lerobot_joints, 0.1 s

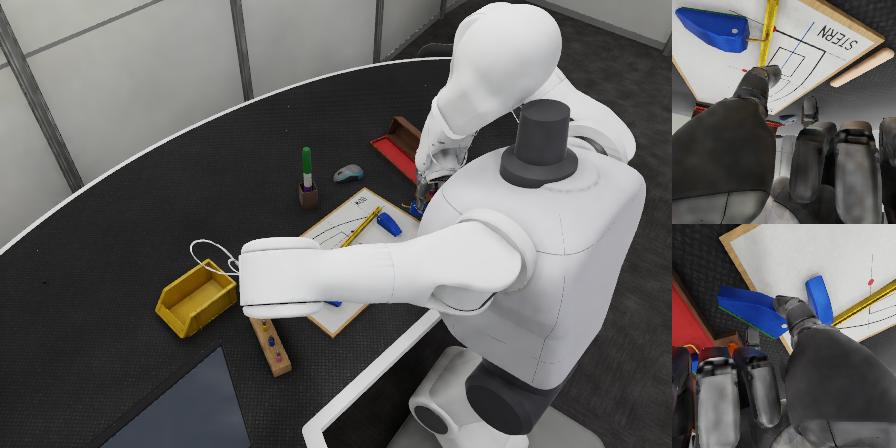R joints 133 3 -82 116 33 -35 -22, 336 -202 76, -22 14 -97, -42 88 23, 34, tips -54 -75 197, -50 -118 197, -28 -79 95, -8 -80 88, 11 -87 81. L joints 115 -53 -66 97 -90 -39 -5, 441 212 93, 16 -30 -94, 93 -27 24, 41, tips -51 75 192, -51 125 193, -26 85 90, -5 87 85, 13 92 75. Camera -201 729 1111, 47 -50 -73, -73 -68 0
{"right_j1.pos": 132.7, "right_j2.pos": 2.6, "right_j3.pos": -82.3, "right_j4.pos": 116.4, "right_j5.pos": 33.2, "right_j6.pos": -34.5, "right_j7.pos": -21.7, "right_grip.pos": 35, "right_thumb_x.pos": -53.5, "right_thumb_y.pos": -74.8, "right_thumb_z.pos": 196.8, "right_index_x.pos": -50.4, "right_index_y.pos": -118.2, "right_index_z.pos": 196.9, "right_middle_x.pos": -28.1, "right_middle_y.pos": -78.8, "right_middle_z.pos": 94.5, "right_ring_x.pos": -7.5, "right_ring_y.pos": -80.3, "right_ring_z.pos": 88.3, "right_little_x.pos": 11.3, "right_little_y.pos": -86.5, "right_little_z.pos": 80.8, "left_j1.pos": 115.0, "left_j2.pos": -53.2, "left_j3.pos": -66.4, "left_j4.pos": 97.2, "left_j5.pos": -89.6, "left_j6.pos": -39.0, "left_j7.pos": -5.1, "left_grip.pos": 42, "left_thumb_x.pos": -51.4, "left_thumb_y.pos": 74.5, "left_thumb_z.pos": 191.8, "left_index_x.pos": -50.9, "left_index_y.pos": 125.3, "left_index_z.pos": 192.7, "left_middle_x.pos": -26.5, "left_middle_y.pos": 84.7, "left_middle_z.pos": 90.4, "left_ring_x.pos": -5.0, "left_ring_y.pos": 87.2, "left_ring_z.pos": 84.7, "left_little_x.pos": 12.6, "left_little_y.pos": 92.4, "left_little_z.pos": 75.1}

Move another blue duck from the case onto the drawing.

{"right_j1.pos": 133.5, "right_j2.pos": 2.9, "right_j3.pos": -80.2, "right_j4.pos": 113.1, "right_j5.pos": 21.0, "right_j6.pos": -26.5, "right_j7.pos": -18.0, "right_grip.pos": 22, "right_thumb_x.pos": -53.5, "right_thumb_y.pos": -74.8, "right_thumb_z.pos": 196.8, "right_index_x.pos": -50.4, "right_index_y.pos": -118.3, "right_index_z.pos": 196.9, "right_middle_x.pos": -28.1, "right_middle_y.pos": -78.8, "right_middle_z.pos": 94.5, "right_ring_x.pos": -7.5, "right_ring_y.pos": -80.3, "right_ring_z.pos": 88.3, "right_little_x.pos": 11.3, "right_little_y.pos": -86.5, "right_little_z.pos": 80.8, "left_j1.pos": 112.6, "left_j2.pos": -54.8, "left_j3.pos": -63.7, "left_j4.pos": 98.7, "left_j5.pos": -84.2, "left_j6.pos": -41.3, "left_j7.pos": -14.3, "left_grip.pos": 49, "left_thumb_x.pos": -51.9, "left_thumb_y.pos": 73.5, "left_thumb_z.pos": 192.0, "left_index_x.pos": -51.4, "left_index_y.pos": 126.6, "left_index_z.pos": 192.9, "left_middle_x.pos": -26.5, "left_middle_y.pos": 84.7, "left_middle_z.pos": 90.4, "left_ring_x.pos": -5.0, "left_ring_y.pos": 87.2, "left_ring_z.pos": 84.7, "left_little_x.pos": 12.6, "left_little_y.pos": 92.4, "left_little_z.pos": 75.1}
